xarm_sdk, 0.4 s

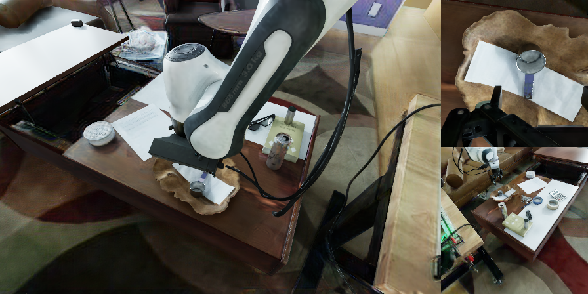R 581 246 156, -1 0 -100, 95 31 -1, 87. Camera 331 504 673, 36 -54 -76, -81 -59 4
arm.set_servo_cartesian([581.5, 246.1, 155.6, -179.2, -0.1, 108.0])
arm.set_gripper_position(845)

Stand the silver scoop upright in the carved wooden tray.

arm.set_servo_cartesian([583.8, 247.6, 152.5, -179.6, -0.2, 107.9])
arm.set_gripper_position(848)
